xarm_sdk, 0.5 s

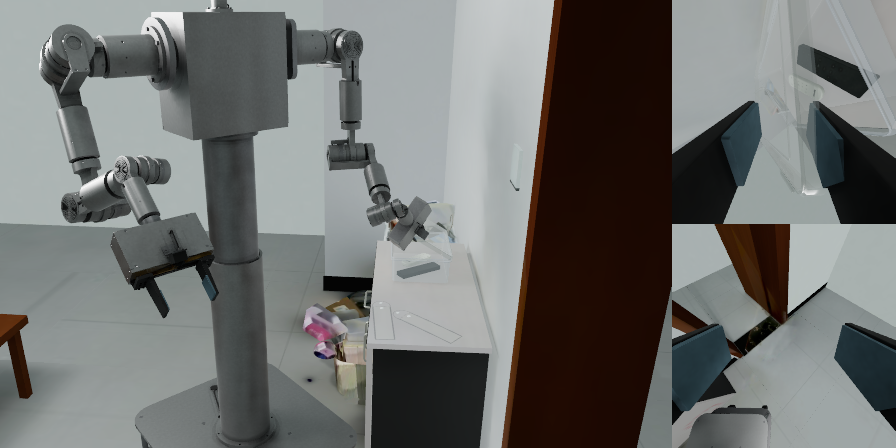R 544 -388 379, 75 2 -66, 1 -100 -1, 82. L 204 548 174, -41 72 -55, -12 -65 -75, 36. Base. Camera 1403 -767 845, -73 60 -34, 63 77 0
right.set_servo_cartesian([544.3, -387.9, 379.0, -178.9, -49.0, -0.1])
right.set_gripper_position(850)
left.set_servo_cartesian([204.0, 547.8, 174.2, -126.3, 20.6, 15.3])
left.set_gripper_position(369)
base.move(0.0, 0.0, 0.0)

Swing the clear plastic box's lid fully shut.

right.set_servo_cartesian([544.2, -388.1, 379.0, -178.9, -48.9, -0.2])
left.set_servo_cartesian([190.8, 533.8, 157.7, -126.3, 11.4, 21.6])
left.set_gripper_position(411)
